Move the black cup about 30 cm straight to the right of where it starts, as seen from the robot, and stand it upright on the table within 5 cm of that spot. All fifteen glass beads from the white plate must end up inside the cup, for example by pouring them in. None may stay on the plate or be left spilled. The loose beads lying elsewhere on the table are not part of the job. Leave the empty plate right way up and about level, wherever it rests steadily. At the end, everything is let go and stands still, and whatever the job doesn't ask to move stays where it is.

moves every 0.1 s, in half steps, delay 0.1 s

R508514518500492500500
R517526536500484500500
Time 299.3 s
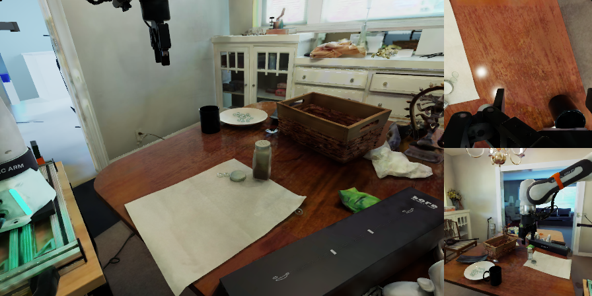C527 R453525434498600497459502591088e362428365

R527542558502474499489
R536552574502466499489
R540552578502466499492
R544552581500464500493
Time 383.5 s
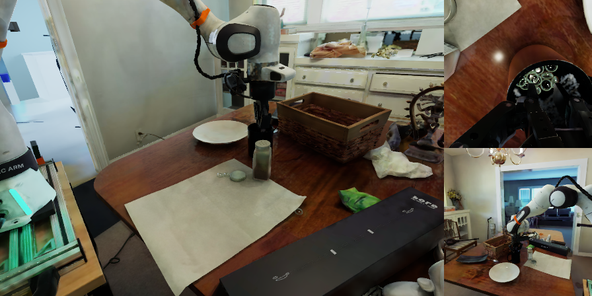C527 R526579422501600500495500600025e423456396

R495498498
R495498498
R495470498
R497442499
R503400503500500504500
R506364504499500507500
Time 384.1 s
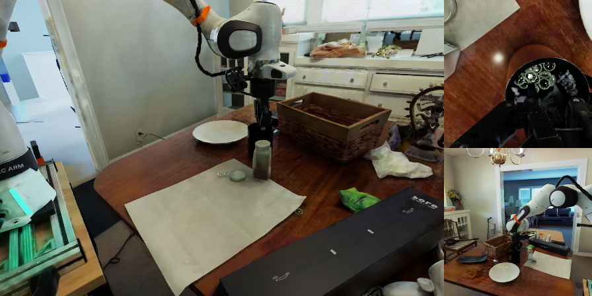C527 R526576423499600500495500600025e423456396

R522348514498500514510
R539346522496500524510
R547374525494502525511
R556406525493502523500
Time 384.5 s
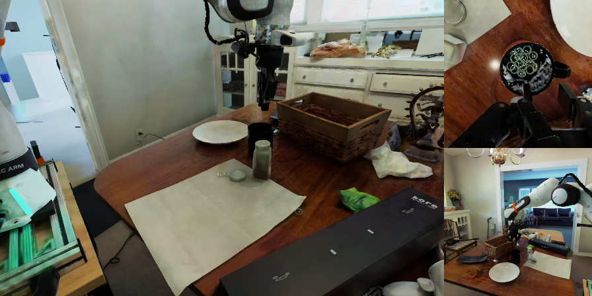C527 R527554426491600501494498600036e423455394

R549458521493504514500
R539496517494504507500
R527516512495506502500
R516514510496506502500
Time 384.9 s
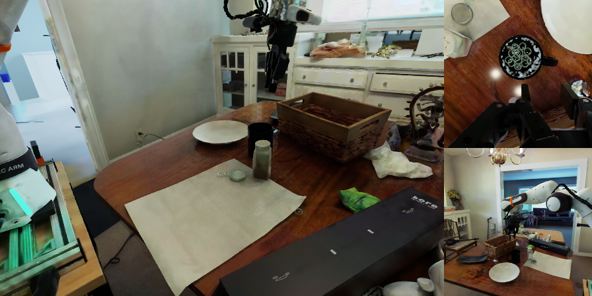C527 R532544428483599499492499600040e429462395

R510506507498506501500
R507498506498508501500
R504496505497508499500
R503496503497508499500
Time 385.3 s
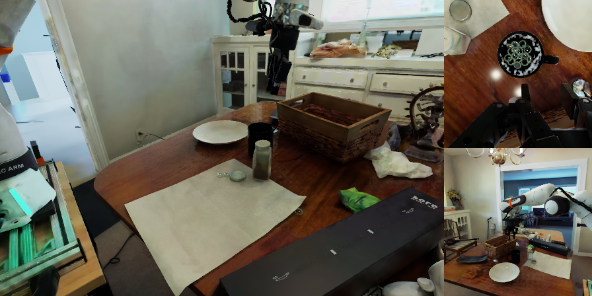C527 R534546428482598499492500600040e431466396

R502498504497506499500
R502500504497506499500
R502500504497506499500
R502500504497506499500
R502500504497506499500
R502500504497506499500
R502500504497506499500
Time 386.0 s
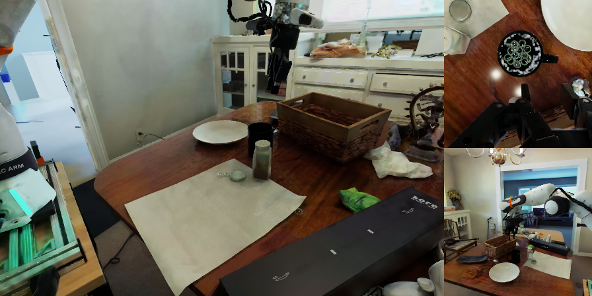C527 R534546429482598499493500600040e431466396

hold
hold
hold
hold
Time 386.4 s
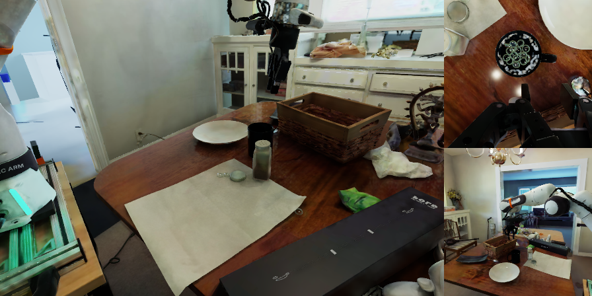C527 R534546429482598499495500600040e431466396

hold
hold
hold
hold
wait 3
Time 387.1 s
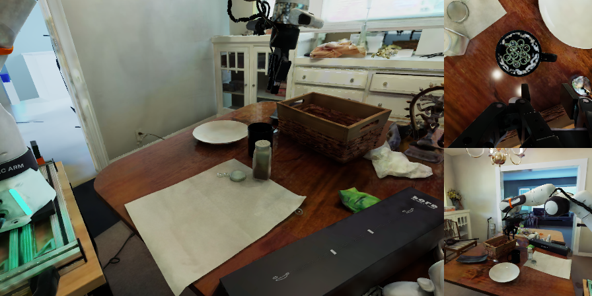C527 R534546429483598499495500600040e432466396

hold
hold
hold
hold
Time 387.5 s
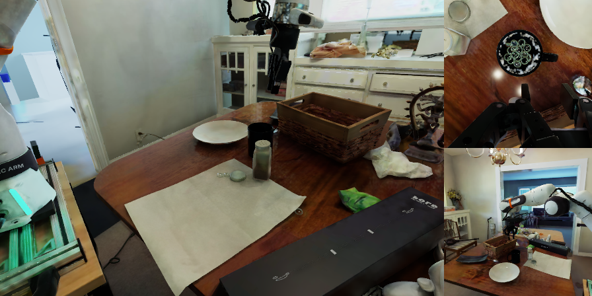C527 R534546429483598498495501600040e432466396

done
